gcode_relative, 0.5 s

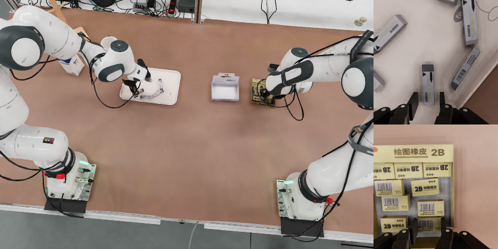R 448 -406 19, -4 -1 -100, -8 -100 2, 38. L 421 310 19, -2 2 -100, -83 -55 0, 35. Camera -210 -8 1085, 41 2 -91, 9 -100 2

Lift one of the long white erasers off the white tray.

T1 G91 G1 X-1.5 Y0.2 Z0.6 A0.0 B0.0 C-0.3 S53.3
T2 G91 G1 X0.3 Y-0.1 Z0.2 A0.0 B0.0 C0.0 S0.0
